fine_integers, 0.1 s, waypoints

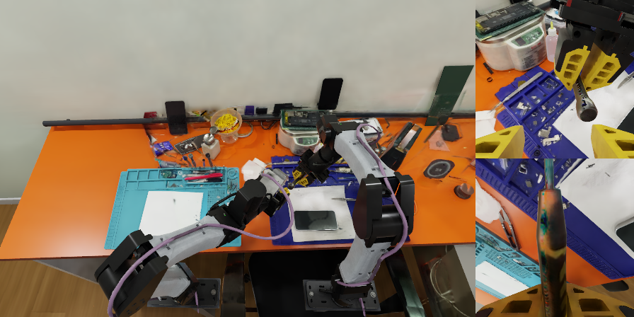R 323 -122 127, -7 46 -89, -70 -66 -28, 11. L 274 -46 172, 68 -61 -40, -67 -74 -1, 44. Camera -114 48 937, 53 3 -84, 2 -100 -2
32267,-12222,12655,-25173,10032,3395,1051,27435,-4644,17225,21875,-8532,14362,4378

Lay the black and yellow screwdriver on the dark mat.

25766,-25574,8992,-29533,4225,1662,0,33503,7136,17534,25274,-12191,8607,4436
